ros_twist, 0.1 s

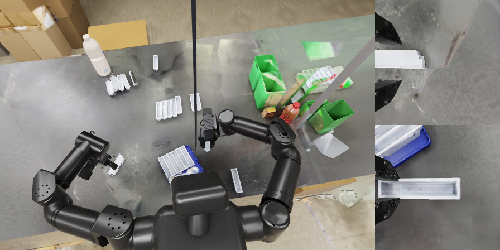R 429 -109 116, -7 -2 -100, -10 -99 3, 27. L 376 449 76, 0 0 -100, 47 88 0, 59. Camera -26 19 1268, 46 -2 -89, -9 -100 -2

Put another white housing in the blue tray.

right_twist: {linear: {x: -0.112, y: 0.169, z: 0.011}, angular: {x: -0.01, y: 0.12, z: 1.33}}
right_gripper: {position: 0.001}
left_twist: {linear: {x: 0.000, y: 0.000, z: 0.000}, angular: {x: 0.00, y: 0.00, z: 0.00}}
left_gripper: {position: 0.060}
